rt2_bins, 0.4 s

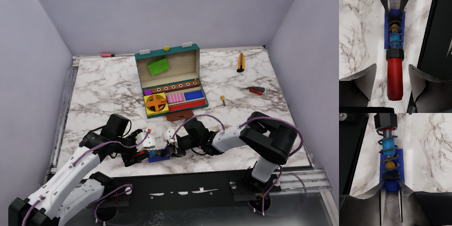R 149 53 30, -11 91 -41, 99 12 0, 22. L 134 163 89, 9 -62 -78, -99 -16 1, 63. Camera -127 40 890, 48 -1 -88, -5 -100 -2

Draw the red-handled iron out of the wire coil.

0 128 128 128 128 128 128 255 128 128 128 128 128 128 74
